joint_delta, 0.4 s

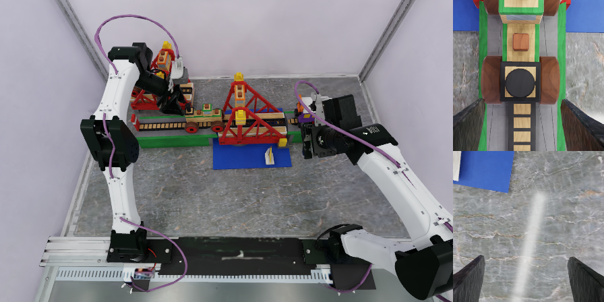R joints 16 68 62 -50 4 5, 269 -236 182, 56 10 -82, 18 -98 0, 60. L joints -2 131 135 -90 50 84, 440 181 185, 1 -77 -64, -100 -3 2, 53. Camera -110 4 850, 49 3 -87, 1 -100 -3

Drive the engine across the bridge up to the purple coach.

R500500500500500500501 L485480429572493485501
